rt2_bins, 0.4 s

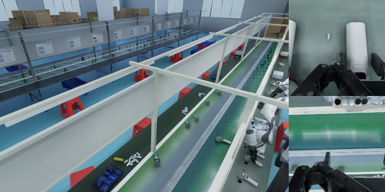R 345 -273 393, 45 1 -89, 2 100 2, 88. L 276 510 29, -38 0 -92, 1 100 0, 50. Camera 415 2119 1449, 54 -68 -49, -78 -62 0

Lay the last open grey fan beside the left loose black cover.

0 128 128 128 128 128 128 0 129 128 135 127 127 129 93
